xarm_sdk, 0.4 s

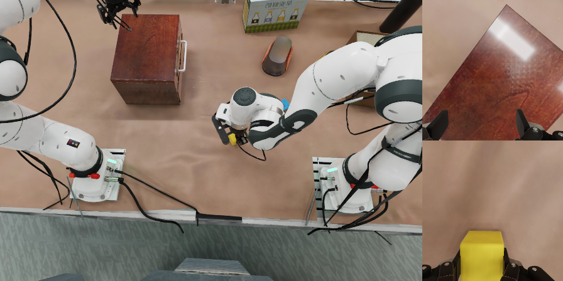R 151 -62 36, 0 0 -100, 89 45 0, 51. L 488 382 331, 0 0 -100, 63 -77 0, 88. Camera -248 27 1080, 34 2 -94, 4 -100 0
right.set_servo_cartesian([150.9, -61.8, 36.0, 179.8, -0.1, 116.6])
right.set_gripper_position(494)
left.set_servo_cartesian([487.7, 382.2, 330.8, -180.0, 0.1, 39.3])
left.set_gripper_position(846)

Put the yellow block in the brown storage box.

right.set_servo_cartesian([156.6, -76.3, 86.4, 179.8, -0.1, 114.8])
right.set_gripper_position(110)
left.set_servo_cartesian([487.7, 382.4, 330.8, -180.0, 0.1, 39.3])
left.set_gripper_position(849)
